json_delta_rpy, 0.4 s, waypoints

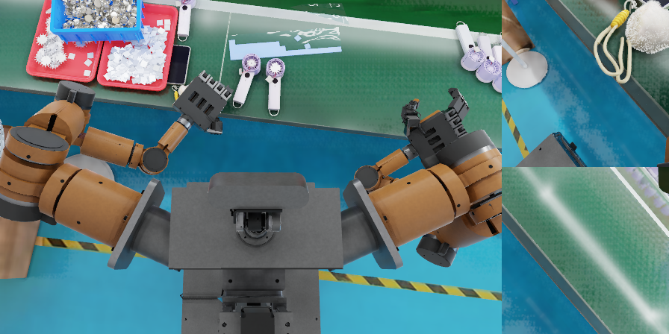R 345 -558 140, 79 -1 -61, -1 100 -3, 91, tips -95 -65 156, -133 -159 151, -109 -180 149, -37 -91 43, -19 -109 35. L 377 130 29, 15 9 -98, 99 -3 15, 40, tips -94 74 149, -108 127 143, -71 132 147, -37 90 43, -19 109 35. Camera -154 20 1358, 23 -1 -97, 0 -100 1

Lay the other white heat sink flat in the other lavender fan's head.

{"right": {"position": {"x": 0.1, "y": -0.1, "z": 0.0}, "thumb": {"thumb_x": 0.1, "thumb_y": 0.0, "thumb_z": 0.0}, "index": {"index_x": -0.1, "index_y": 0.0, "index_z": -0.5}, "middle": {"middle_x": 0.2, "middle_y": 0.4, "middle_z": -0.3}, "ring": {"ring_x": -0.2, "ring_y": -0.1, "ring_z": -0.3}, "little": {"little_x": -0.2, "little_y": -0.1, "little_z": -0.5}}, "left": {"position": {"x": 24.1, "y": -7.5, "z": 76.3}, "rotation": {"roll": -0.1, "pitch": -0.5, "yaw": 0.0}, "index": {"index_x": 0.5, "index_y": -0.4, "index_z": 0.3}, "ring": {"ring_x": -0.3, "ring_y": 0.3, "ring_z": -0.2}, "little": {"little_x": -0.1, "little_y": 0.2, "little_z": 0.0}}}
